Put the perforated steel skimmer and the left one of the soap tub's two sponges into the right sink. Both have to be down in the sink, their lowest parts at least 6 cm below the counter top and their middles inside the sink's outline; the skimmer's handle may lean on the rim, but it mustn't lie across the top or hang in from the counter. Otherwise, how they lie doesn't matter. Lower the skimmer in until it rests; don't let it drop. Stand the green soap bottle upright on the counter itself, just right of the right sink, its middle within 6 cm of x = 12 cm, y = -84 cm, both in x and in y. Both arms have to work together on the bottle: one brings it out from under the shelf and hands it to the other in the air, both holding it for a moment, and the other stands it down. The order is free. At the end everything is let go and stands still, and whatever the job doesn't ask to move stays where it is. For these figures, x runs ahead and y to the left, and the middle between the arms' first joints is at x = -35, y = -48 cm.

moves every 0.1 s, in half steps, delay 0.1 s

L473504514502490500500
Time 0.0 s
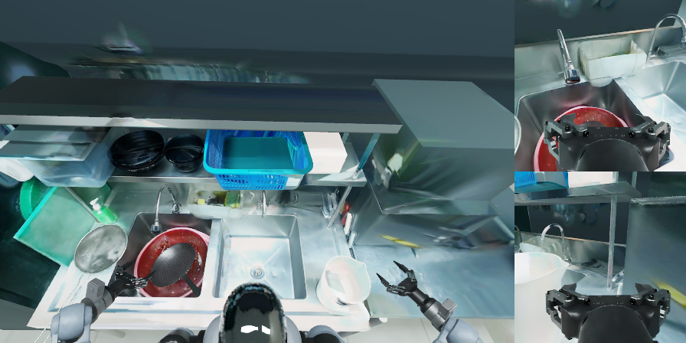C548 R639744341454526585588497548103e610748218 L389750341532557576592500461104e392722198

L446510526504482500500
L416516542504472498500e481486513
L397520554504464496500e472480518
L387526557502462498500
L387526559504462498500
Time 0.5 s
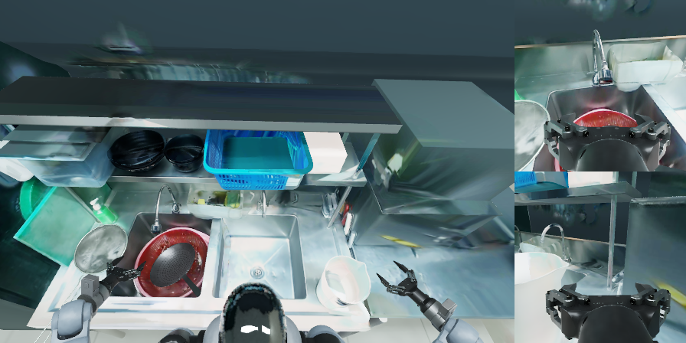C548 R639744341454526585588497548103e610748218 L367754352511554583599500487104e386721203

L390520568504462498500e454496549
L392522570502464498500e445478558
L394524572498466500500
L392526572496464498500
L397520578496466498500e439470591
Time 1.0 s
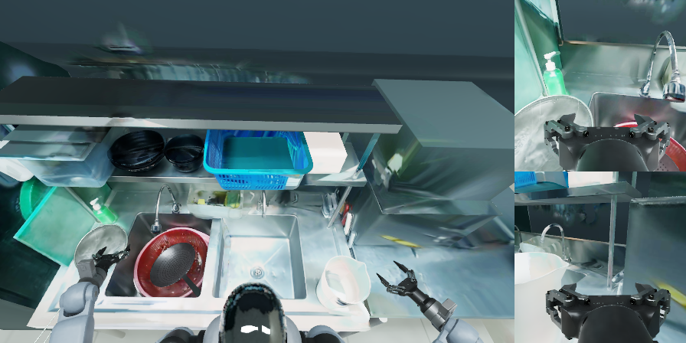C548 R639744341454526585588497548103e610748218 L342758369487553584599499516104e376721217

L397520580496468500500e440450600
L395524580494470500500
L396526578494468500500
L396520578494468500500
L400520574494470500500
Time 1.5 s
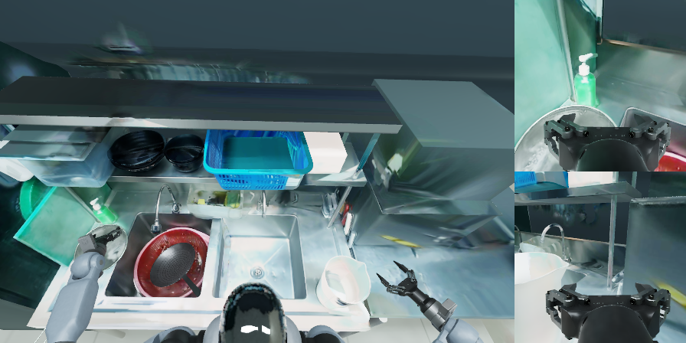C548 R639744341454526585588497548103e610748218 L317763391465556575590498543104e363712243

L413514555496476502500
L431510539496482502500
L461510515498490502500
L482502503
L492506493
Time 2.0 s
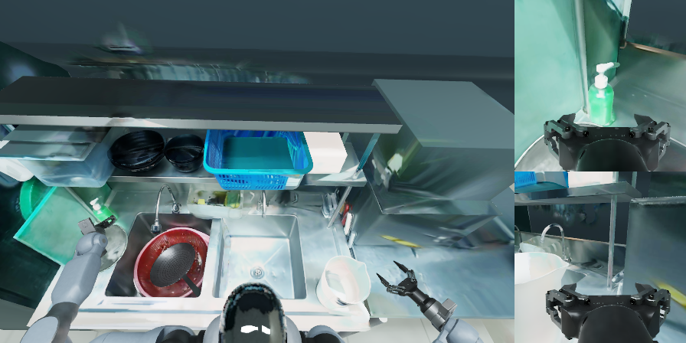C548 R639744341454526585588497548103e610748218 L303765403455557568583499556104e359701264

L494502496
L496502498
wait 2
L487510517498496500500
L473518536498492500500
L462524553500490502500
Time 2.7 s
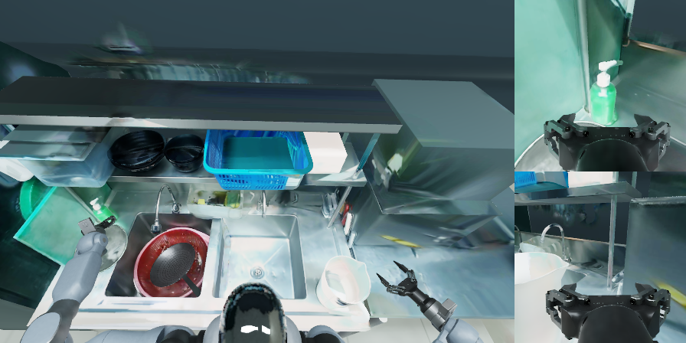C548 R639744341454526585588497548103e610748218 L301767405454558567582499558104e360699268

L452532554500490502500
L452536546498492502500
L453534536498492502500
L460534527498494502500
L466534523
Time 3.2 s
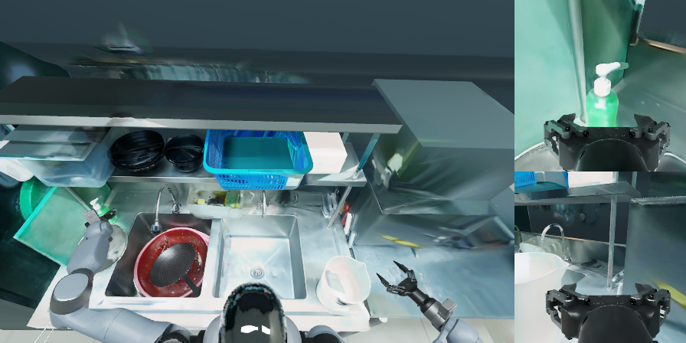C548 R639744341454526585588497548103e610748218 L293776418450558564578498563104e364695291

L470534522
L472536522
L474532520
L474530518
L481516509500498502460
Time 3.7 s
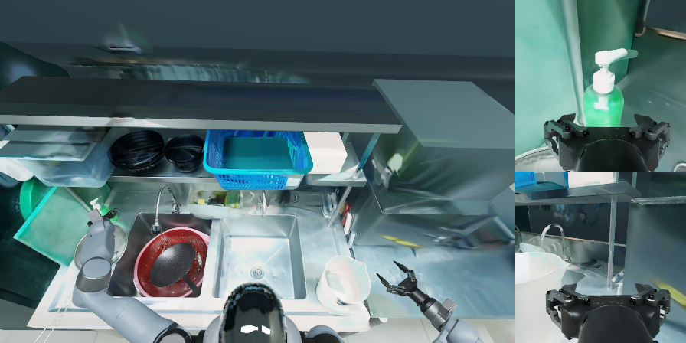C548 R639744341454526585588497548103e610748218 L288785424449559563578499563104e370702304

L488502501500498502460
L494494500502498500462
L498498500500500500481
L500498502500500500484
L500498502500500500485
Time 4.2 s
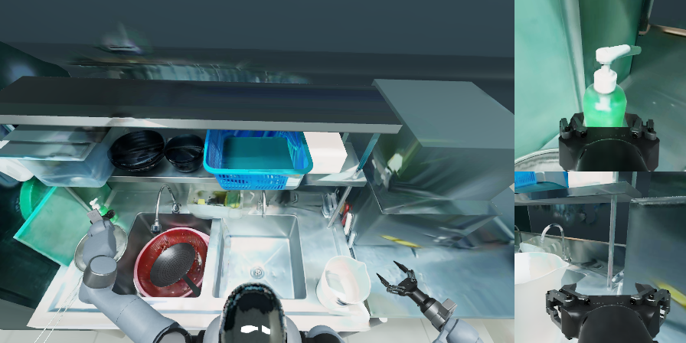C548 R639744341454526585588497548103e610748218 L286786424448558563577500564073e371704307

L500498502500500500485
hold
L506476500
L512456501
L520432504
L528424506
L536418507
L544416505
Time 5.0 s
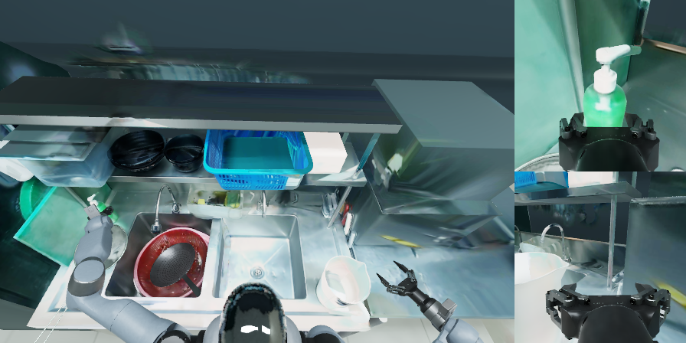C548 R639744341454526585588497548103e610748218 L289774423448559562577501564073e368696300

L540430505
L536446507
L521470508
L508482507
L502490504
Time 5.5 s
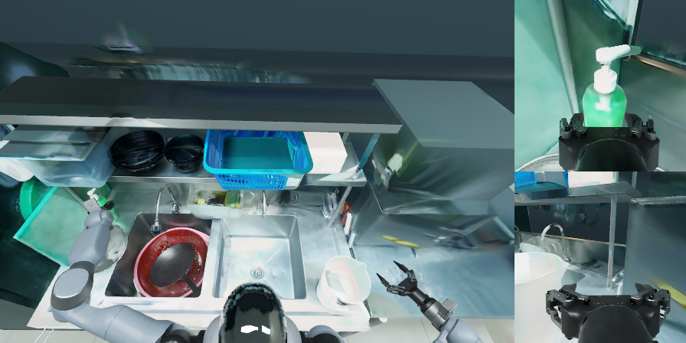C548 R639744341454526585588497548103e610748218 L296763423448559562577500564073e365691293

L500490504
L500492504
L500492504
L500492504
L500492504
L500492504
L500492504
L500494504
L500496502
hold
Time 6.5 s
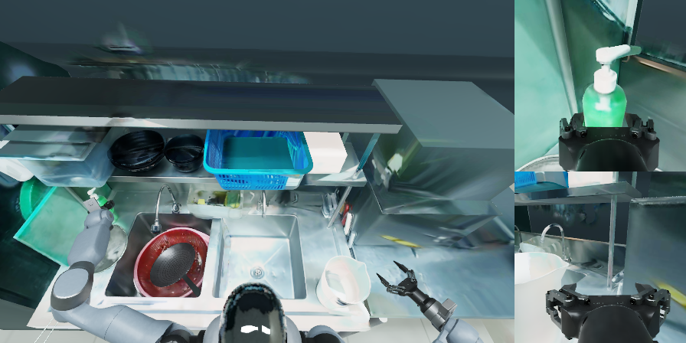C548 R639744341454526585588497548103e610747217 L296762423449559563577500564072e364692289

hold
L527496488502504500490
L552496476502510500490
Re510468481 L591500461500518498490
Re512460475 L618500453498522498490
R495480508 L632500450500524498490
R493450517 L638496453500526498490
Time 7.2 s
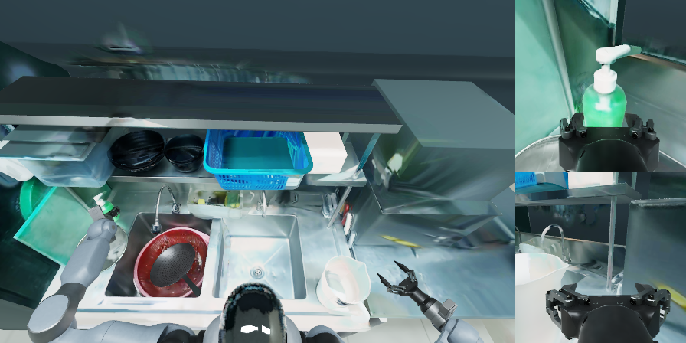C548 R639743341455526585588498548103e611743215 L312761413455558568583501555072e361696273

R480418530500498500500e528458500 L635494446502530498490
R467408538498498502500e532452503 L629494440502534498490
R432426543494496500500 L620500427500538496490
R406442547496492498500 L616496423502544498490
R382470543496488496500 L603498416502548498490
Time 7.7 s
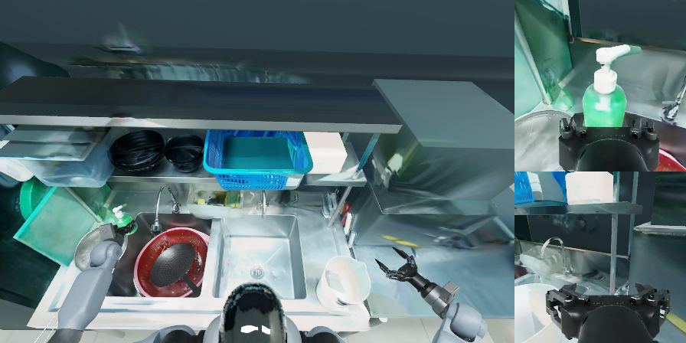C548 R631725350453528584587500548103e617735216 L341761396476558578596500529072e362712245

R374490540496488496500e508482499 L595506409500550498490e534502396
R369504538496488498500e510476497 L586506408500548500490e531472410
R367512536494488496500 L583510410498550502490
R367512534494486496500 L588514423498550500490
R365510533494484496500 L591512437500550498490
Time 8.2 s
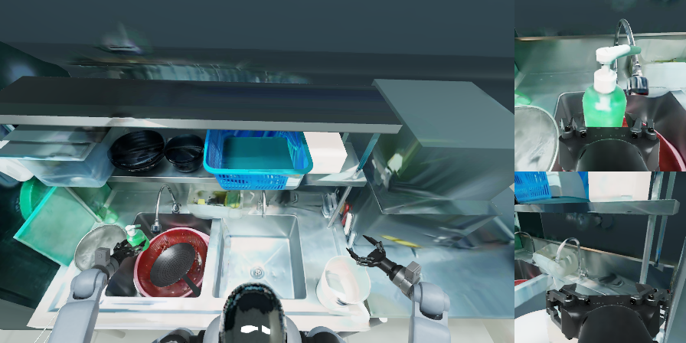C548 R601724360448532579583499555103e620731218 L365762373513558580599500484072e370714223

R367514530494484496500e536458529 L600514452500550498490e499466492
R366518523494482494500e539446535 L599516462498548500490e491468509
R372530514491478491500 L606518476498550500490
R379530508491478491500 L613516487498550500490
R385534503491478491500 L619520495498550500490
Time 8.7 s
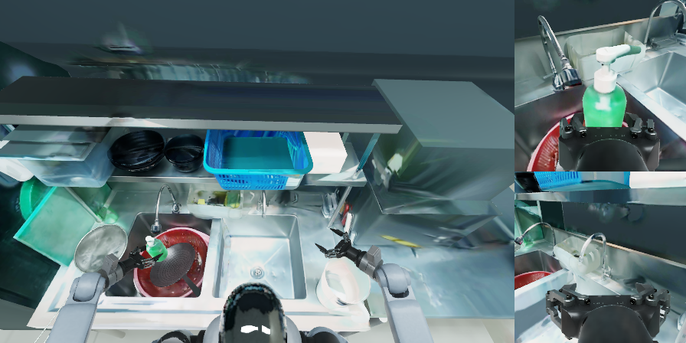C548 R569728367439539568574499567103e628722228 L392765363547558567581500442072e369708224

R386536499493474489500e539438569 L622520500498550498490
R388540495491472489500e538430581 L626522504498550498490
R390546491489472487500 L626522506498548500490
R392546491491472487500 L628522506498546500490
R390544491491472487500 L628524506498546500490
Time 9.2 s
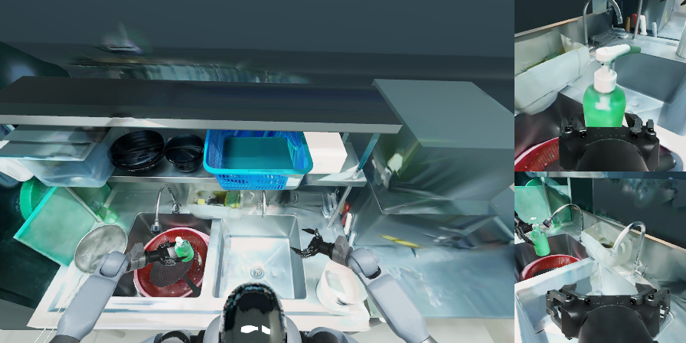C548 R541738367430550550557497582103e637707249 L424770363571558540548500413072e361704247

R392544493491470487500 L626524506496542500490
R394542498491470487500 L626524508496540500490
R395542504493470487493 L626524510498536498490
R395542504495468488493 L625526512498534498490
R399540508495468490490 L619526511498534500490
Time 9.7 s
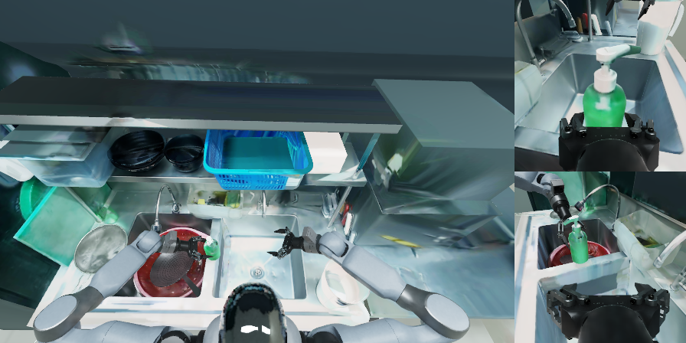C548 R512748366425561527532498595100e635688283 L456775365581558511514500401072e361700279

R399534512495468490494 L615524513498532500490
R419526512497474492494 L587518511498524500490
R437518511498480494500 L565512509498518500490
R471512510498492496500 L530508506498508500490
R490502505 L510502503
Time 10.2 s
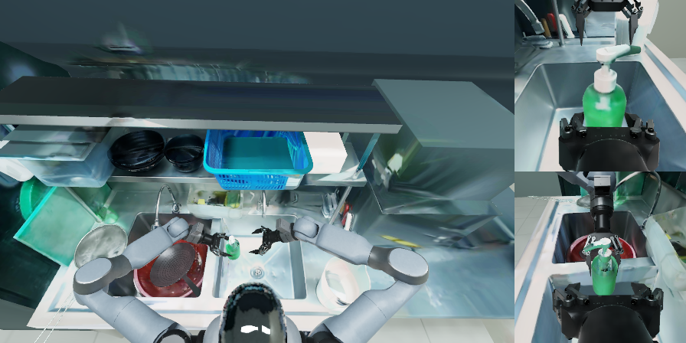C548 R492755367426567508510499600091e621679311 L478779368581558492491500400072e370699305

hold
hold
hold
hold
hold
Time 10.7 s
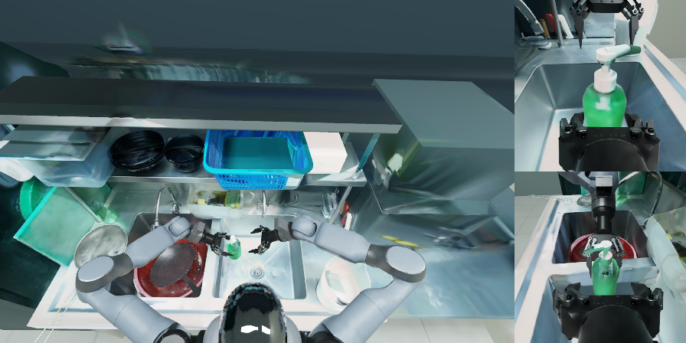C548 R491755367426567507510500600090e618678314 L479779368581558492490499400072e371699306

hold
R480514502
R461526505
R448534502
R447534506
R446534504
R447534506
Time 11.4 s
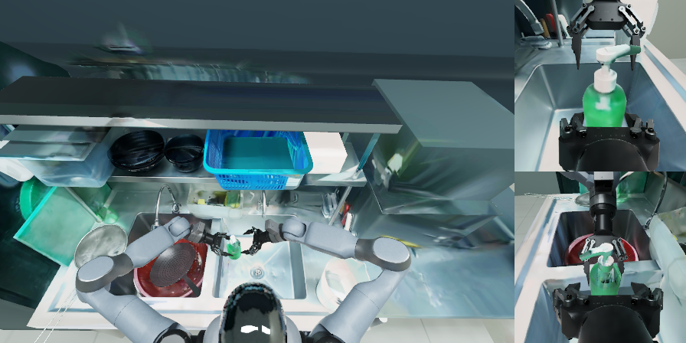C548 R481762369426567508510499600090e612680322 L479779368581558492490499400072e371699306

R452532504
R456530504
R474516504500500502465
R490504501500500502465
R500500502500500500475
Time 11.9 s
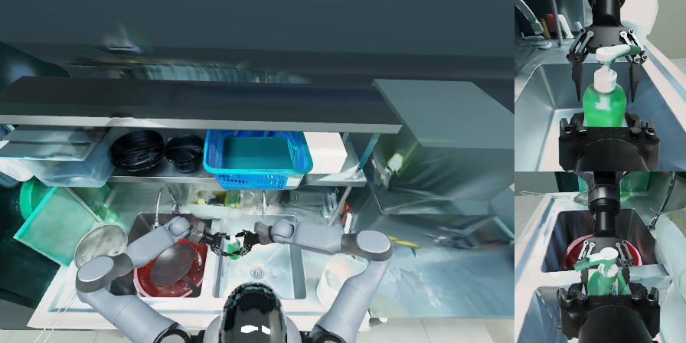C548 R471768369426567507509500600077e604683329 L479779368581558492491499400072e371699306

R502500504500500500479
R502500504500500500479
R502500504500500500479
hold
hold
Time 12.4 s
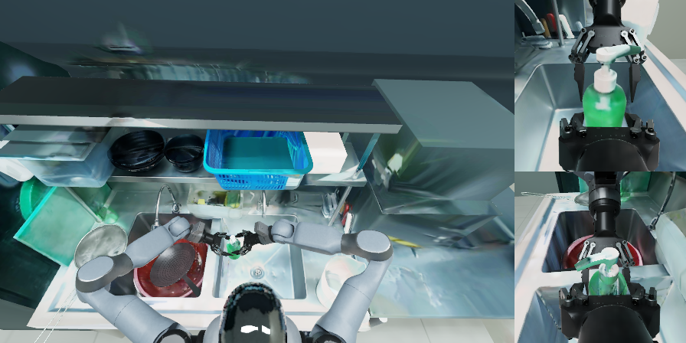C548 R471768369426567507509500600077e604683330 L479779368581558492491499400072e371699306

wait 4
R502500506
R501500510
R501500508
R501500508
R502500506
R502500506
R502500506 L502500496
R502500506 L502500496
R502500506
R502500506 L502498496
R502500506 L502498496
R502500506 L502500496
R502500506 L502500496
R502498506 L502498496
R502498506 L502498496
R502500506 L502498496500500500532
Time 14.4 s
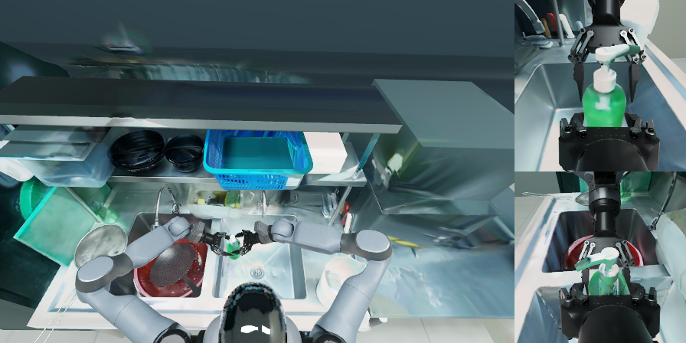C548 R471768369426567506509501600077e604683330 L479779368581558492491499400072e371699306

R504500506 L502498496500500500532
R502500504 L502498498500500500526
R498498496 L498502504498498500509
R495496492 L471486508
R495496490 L447472512
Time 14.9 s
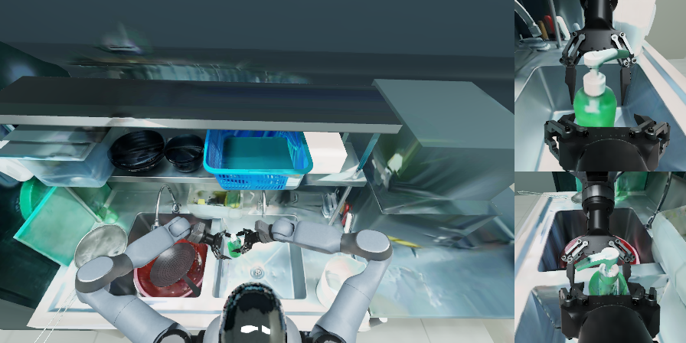C548 R472768371426567508510500599077e605684329 L479778367582557491489499401103e370699305

R514494495500508500490 L422454522500492502500
R532490497500518500490 L412446525502490502500
R555482492500530502490 L415452535500472504500
R569478491500538502490 L424464544498458506500
R579480488500542502490 L447478538498454504500
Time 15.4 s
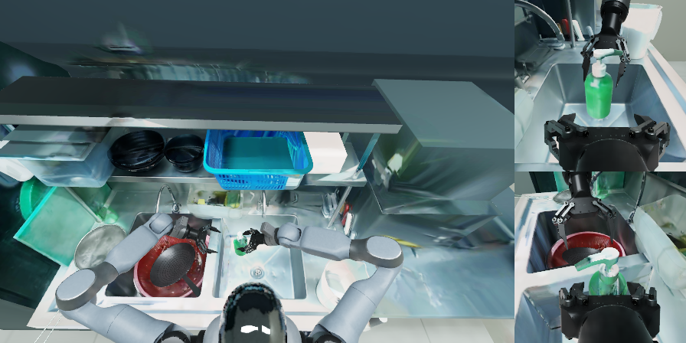C548 R481767375430568522529499596077e612684322 L461767372581559501502499400103e365697293

R577478486500542502490 L463486537498452504500
R577478486498544502490 L469494532496450504500
R577478490500544502490 L471492532498450504500
R577482492500544502490 L470492530498452504500
R575484494500544502490 L470492530496452504500
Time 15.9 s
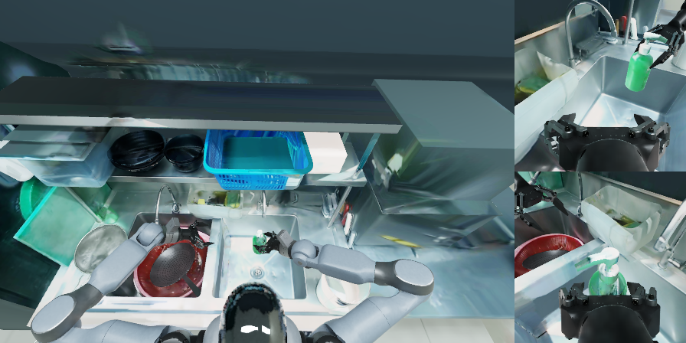C548 R505764378446568550567499574077e627687304 L451764382571561534545497411103e360698276

R572486498502542502490 L469494532496452504500
R574488500502544502490 L470494530498452504500
R576492502500544502490 L468494528496452506500
R574496502500544502490 L468496528496454506500
R574498506502544502490 L469494536498454506500
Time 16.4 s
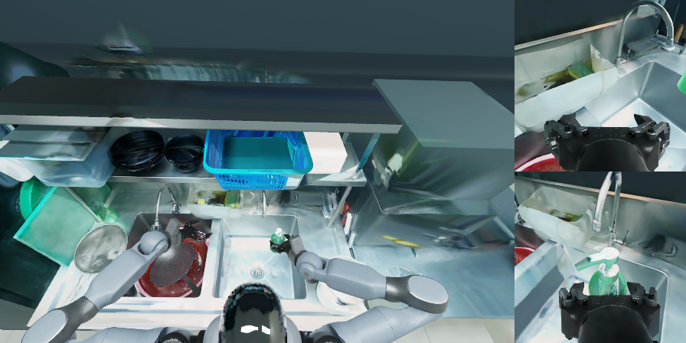C548 R529763381473568568592499539077e632690294 L443761392548564559579497439103e360700270

R574500506502544502490 L467498539496452506500
R574502508500546502490 L467500558494454506500
R573502510500546502490 L464502577492456505500
R573502514502544502490 L460504597492462505500
R577502514502544502490 L458506605492466505500
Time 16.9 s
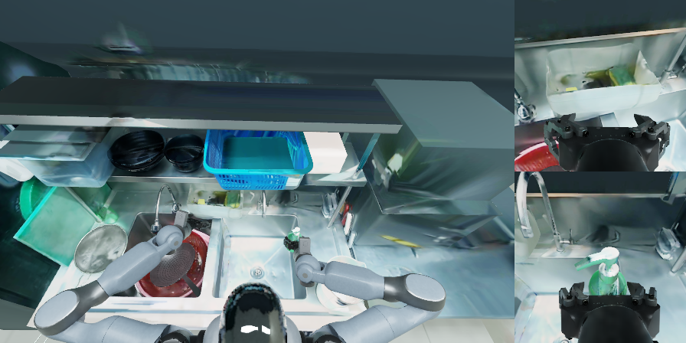C548 R553764385504568573600499495077e631691296 L436760408520569570597497475103e362696284

R577502514502546500490 L457508607492470505500
R577502516502546500490 L459508607494474504500e547466596
R575504518502544500490 L463508591494478504500e544468576
R577502518502544500490e479474532 L462506573494482504500
R561504517502536502490e478468530 L473504540496490504500
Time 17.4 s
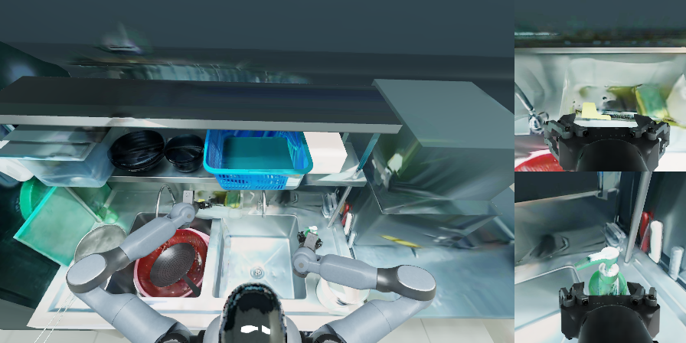C548 R576766388535568565588499453077e628691302 L430761432504573568600498496103e372690307

R551502516502530500490 L479506512
R533514511502518500490 L488506499
R515524509502508500490 L490506499
R502532502e482482523 L492506499e504484500
R496530504e478476526 L492506499e504480500
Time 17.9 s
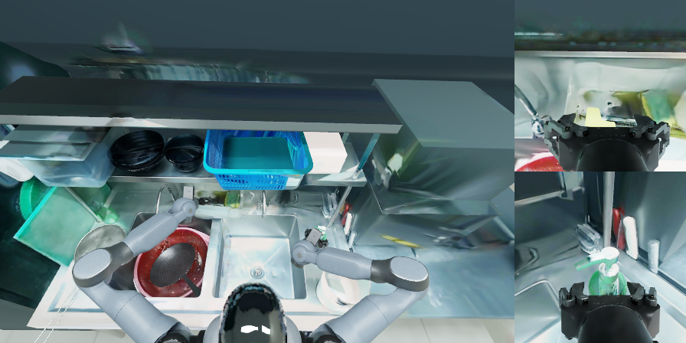C548 R587771389547568557577499436077e625688308 L428761436502573568600499499103e374689310

R496512506 L490504499
R496500506 L490504499
R492496503 L490506499
R490496501 L490506499
R492496501 L490506499
R492496503 L490506499
R492496503 L490506499
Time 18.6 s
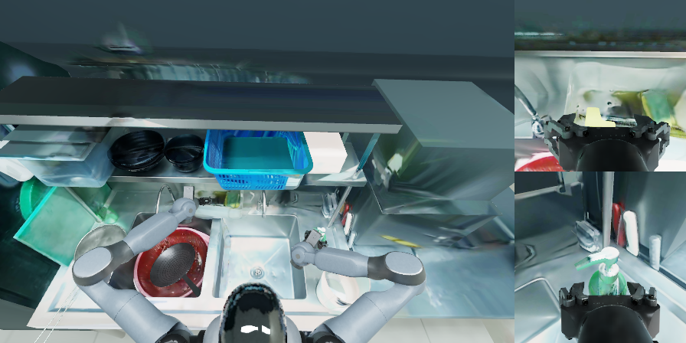C548 R588774390548567556577499436077e623685310 L428762436501573568600499499103e375687310

R492496501 L494504498
R492496501 L496502498
R490496503
R490496503
R492496501
R492496501
R492496501
R492494501502500500527 L507516519498502500500
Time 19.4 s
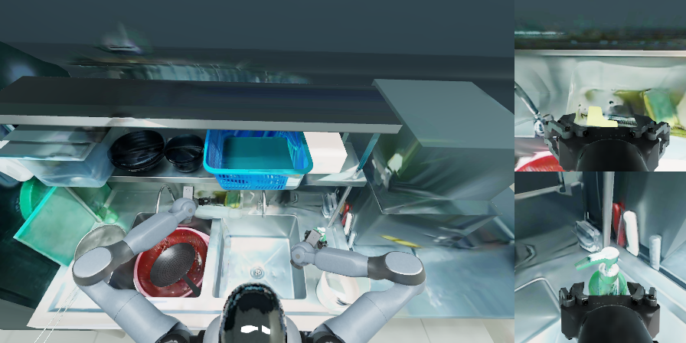C548 R588774390548567557577499436077e623685310 L427762435501574567600500499103e375687311

R492494501502500500527 L511532535498504502500
R490496503502498502522 L514548549496506504500
R492498501500498502507e492478505 L512554553492506503500
R492498501e487472507 L510552549490504503500
R494496504 L506550545488502503500e556492557
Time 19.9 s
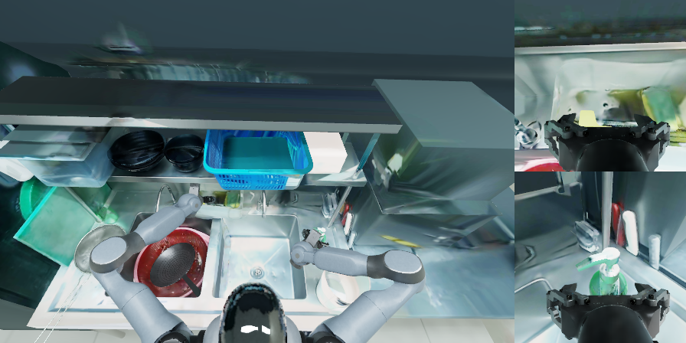C548 R588774390548567556576499435102e622683311 L432772444503577564600501494103e383688321

R483480489 L503552538484502503500e562490555
R472464474 L495550540482502503500
R461450467e488452497 L479546534482498501500
R459446465e482442497 L468550526482498499500
R461436465498490502500 L462546523482498499500e553504536
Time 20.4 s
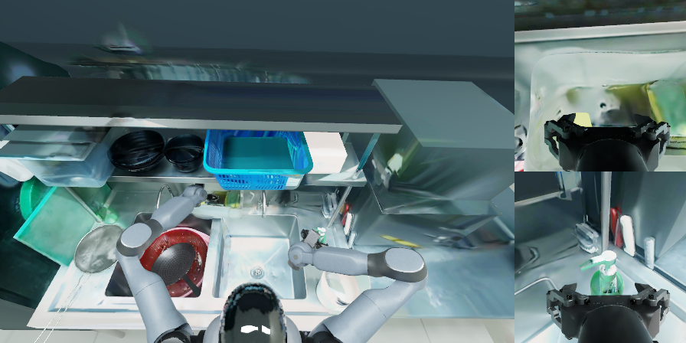C548 R584767385549567556576499435102e620676310 L433785452504586550600500491103e397689333

R463432465496488504500 L460544521482498499500e577486544
R464420469493484508500e517448435 L469534514486498501500
R464412473489480509500e524450420 L469524508490498505500
R475420482493482509500 L482526495490500505500
R479436488495486508500 L487524491490500505500
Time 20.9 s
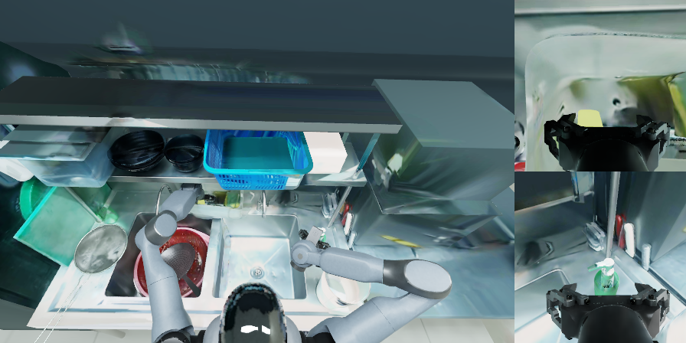C548 R577749377539574555583498444102e623665299 L429796453506593537600497491103e413686342

R485468491498492504500e505482468 L488512497496500504467
R490486499e493476487 L488500505500500504467e508500503
R494500498 L496500502500500500475e490504497
R494500498 L504506496498500498491e490506497
R494502498 L506508494500500498494
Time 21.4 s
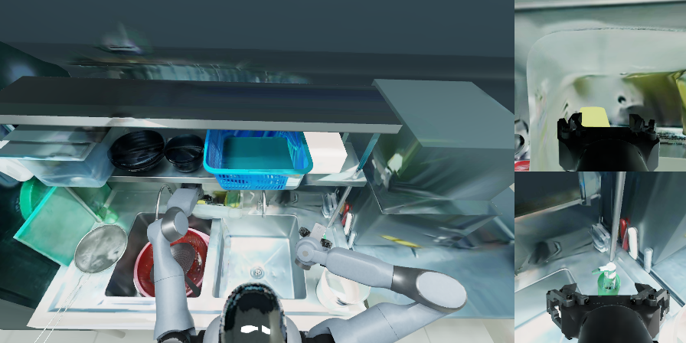C548 R575743377535575555585499447102e625663292 L426798453504594534600499492077e422684345

R494502496 L504508494500502500494e490504497
R494502496 L505508492498502500494e490506497
R494502498 L504508494498500498504
R494502498 L506488506504500498500
R494502498 L509470519510500499500
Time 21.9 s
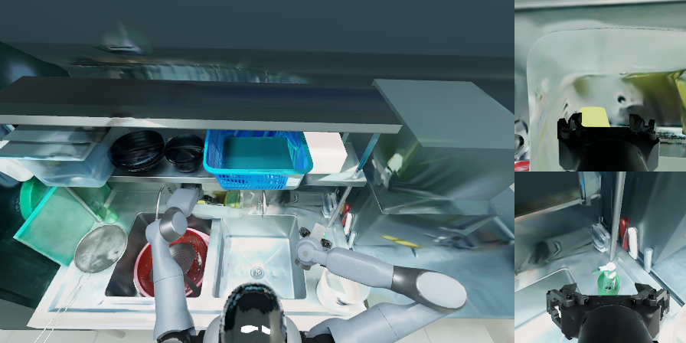C548 R575743376535575555585499447102e624663292 L427798453504594535600499491077e420683344

R494502498 L513448517520500498500
R494502498 L515438509526498496500
R494500498e492482495 L519438485526498496500
Re491478493 L526438474528500496500
L524434470528500496500e428452442
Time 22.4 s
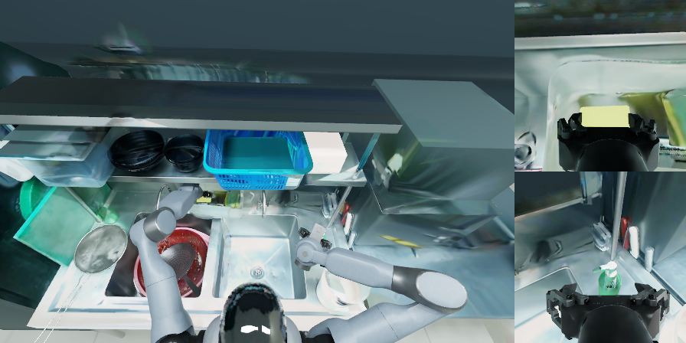C548 R574743376535576556585499448102e624662292 L428782457504583555600500494077e413671338

L518432469528500496500e426466442
L520428476527500494500
L520426477524502496500
L516430471520502498500
L511438461516500499500
